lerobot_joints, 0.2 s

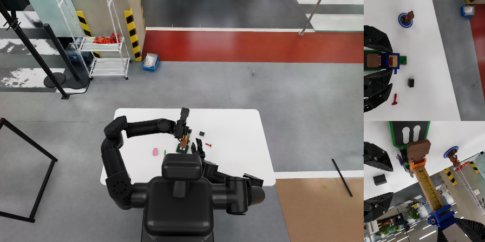R joints -21 -38 71 -111 4 47 -41, 484 -100 79, 96 13 -23, 26 -42 87, 47. L joints -87 28 -94 -104 135 22 69, 497 -25 210, 50 -15 -85, -28 -96 1, 36. Camera -189 -4 1384, 54 0 -84, 1 -100 1
{"right_j1.pos": -20.7, "right_j2.pos": -38.4, "right_j3.pos": 70.6, "right_j4.pos": -110.5, "right_j5.pos": 3.8, "right_j6.pos": 46.7, "right_j7.pos": -40.5, "right_grip.pos": 50, "left_j1.pos": -87.0, "left_j2.pos": 27.8, "left_j3.pos": -94.0, "left_j4.pos": -103.7, "left_j5.pos": 135.0, "left_j6.pos": 21.7, "left_j7.pos": 68.6, "left_grip.pos": 38}

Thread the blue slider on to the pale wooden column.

{"right_j1.pos": -20.7, "right_j2.pos": -38.4, "right_j3.pos": 70.6, "right_j4.pos": -110.5, "right_j5.pos": 3.8, "right_j6.pos": 46.7, "right_j7.pos": -40.5, "right_grip.pos": 50, "left_j1.pos": -86.4, "left_j2.pos": 27.6, "left_j3.pos": -94.5, "left_j4.pos": -103.2, "left_j5.pos": 134.2, "left_j6.pos": 21.4, "left_j7.pos": 68.0, "left_grip.pos": 0}
